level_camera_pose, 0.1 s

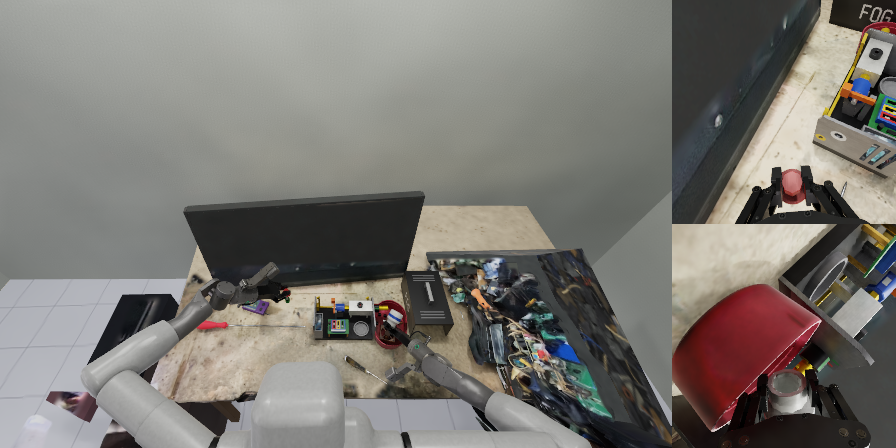R 216 1076 507, -40 50 77, -76 -65 3, 36. L -178 984 604, 69 58 45, 54 0 -84, 19. Camera 1149, 1 72 70, 100 -1 0
R554769377460550577424435503036 L455746401569558545554500416019

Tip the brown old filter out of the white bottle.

R553767377460550577434426513000 L455746401569557545554500416000
